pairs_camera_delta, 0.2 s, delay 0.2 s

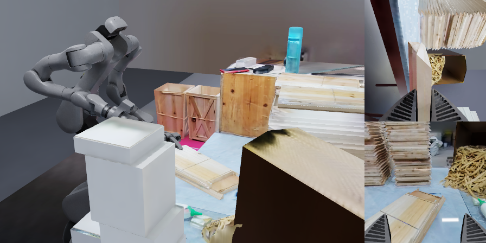R -115 70 1677, 88 45 -16, -33 34 -88, 119. L -10 151 1927, 51 29 -81, -1 -94 -33, 22. Camera 833, 0 -94 -34

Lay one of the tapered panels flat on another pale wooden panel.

L: position x=+0 y=+2 z=+1 rotation rx=+0.6 ry=+0.3 rz=+0.5 grip=+20
